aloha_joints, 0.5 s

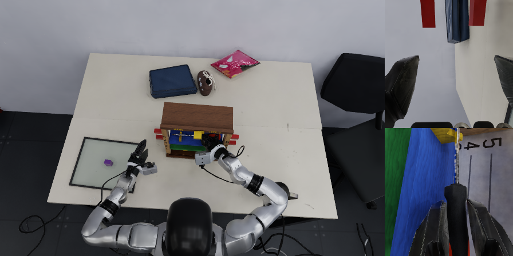R joints -67 -59 53 -23 -5 26 20, 366 -34 175, 73 60 -34, 35 12 93, 21. L joints -7 70 -16 -19 26 10 5, 342 193 115, 94 -31 -14, -13 3 -99, 73. Camera -18 10 1096, 42 -1 -91, 3 -100 2
[-0.126, 1.230, -0.278, -0.338, 0.461, 0.167, 0.090, 0.87, -1.167, -1.032, 0.929, -0.410, -0.083, 0.450, 0.348, 0.25]

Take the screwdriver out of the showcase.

[-0.126, 1.230, -0.278, -0.338, 0.461, 0.167, 0.090, 0.88, -1.070, -1.123, 0.849, -0.731, -0.023, 0.659, 0.311, 0.10]
